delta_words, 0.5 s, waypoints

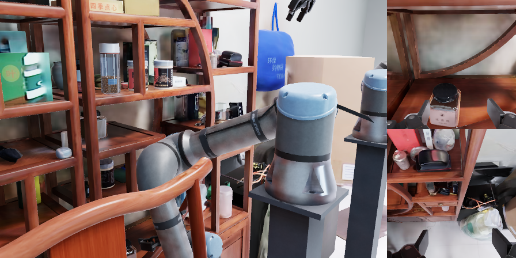R 408 -104 1458, -35 87 34, 68 -1 73, 88. L -165 669 1111, -71 28 64, 67 0 74, 83. Camera 311, 0 23 97, 100 0 0

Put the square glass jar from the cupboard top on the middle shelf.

L left 67 down 52 away 23 tipaway 2 cw 3 tipleft 2 close 1
